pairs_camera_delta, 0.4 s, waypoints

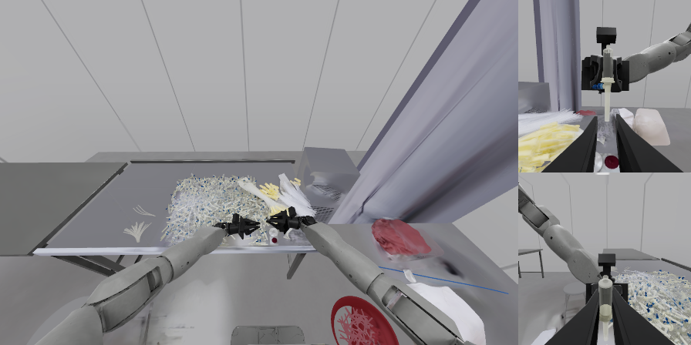R 46 231 709, -97 -17 -18, -2 -67 75, 13. L -7 272 748, 97 -18 -17, 0 66 -75, 19. Base. Camera 877, 0 -74 -67

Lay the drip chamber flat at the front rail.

R: position x=+72 y=+36 z=+28 rotation rx=-0.3 ry=+15.7 rz=-16.9 grip=-13 | L: position x=-74 y=-9 z=+39 rotation rx=-15.2 ry=-19.1 rz=-1.5 grip=+1 | base forward=+0 left=+0 turn_left=+0.0
